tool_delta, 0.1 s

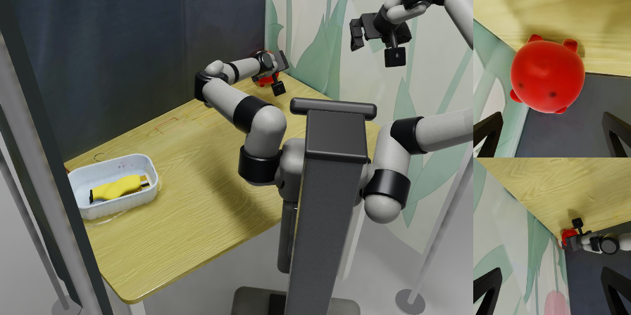R 332 591 1069, -11 87 49, -98 -1 -20, 89. L 106 925 1502, -4 63 78, -92 27 -27, 89. Base. Camera 1031, 0 67 74, 100 0 0

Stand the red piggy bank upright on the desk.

R500500500500500500500 L502498503501500500501 B500500500
